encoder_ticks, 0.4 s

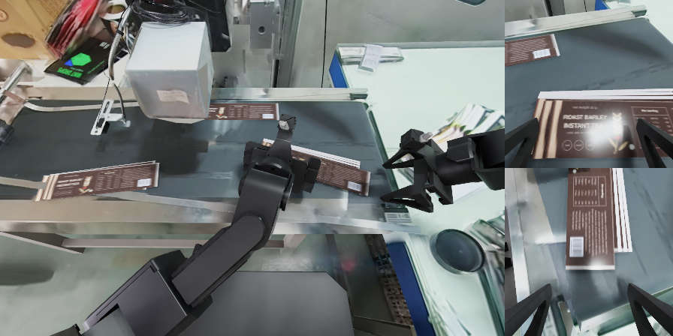R joints -14 63 31 -107 -56 41 49, 427 -250 36, 18 53 -83, 95 -33 -1, 77. L joints 8 -2 -49 108 -2 31 -58, 489 -44 32, 76 -31 -57, -34 -94 5, 99. Torso joints 142. Base. Camera 219 26 445, 50 0 -86, 1 -100 0
1886,2760,2404,829,1411,2517,2609,77,2137,2021,1486,3282,2028,2401,1383,99,142,0,0,2048

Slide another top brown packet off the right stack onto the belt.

1891,2760,2404,829,1425,2517,2600,79,2134,2020,1486,3272,2035,2401,1399,100,142,0,0,2048
